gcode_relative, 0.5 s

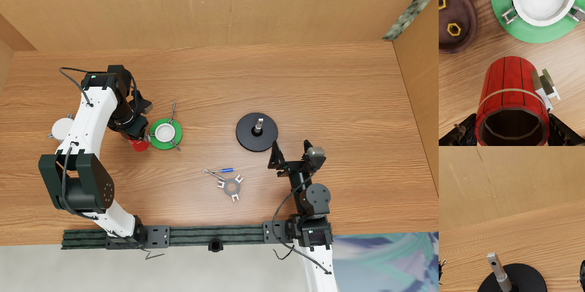R 241 -228 192, 99 10 -5, 8 -96 -28, 96. L 311 249 141, -12 2 -99, -43 -90 3, 51. Camera 4 -19 907, 32 0 -95, -3 -100 -1

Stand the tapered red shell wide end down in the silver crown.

T2 G91 G1 X36.9 Y-46.4 Z-34.2 A0.3 B0.7 C-2.8 S10.3
